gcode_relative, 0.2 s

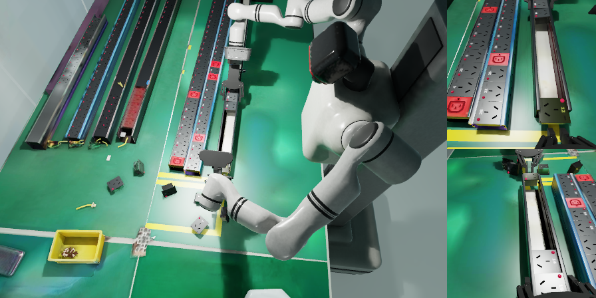R 322 -262 70, 0 57 -82, 100 -1 0, 61. L 324 95 53, 0 -55 -83, -100 1 -1, 12. Camera 262 546 1014, 6 -51 -86, -99 -11 0

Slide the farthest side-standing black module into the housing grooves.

T1 G91 G1 X0.0 Y0.0 Z0.0 A0.0 B0.0 C0.0 S20.5
T2 G91 G1 X0.3 Y0.4 Z0.2 A0.0 B0.0 C0.0 S10.9
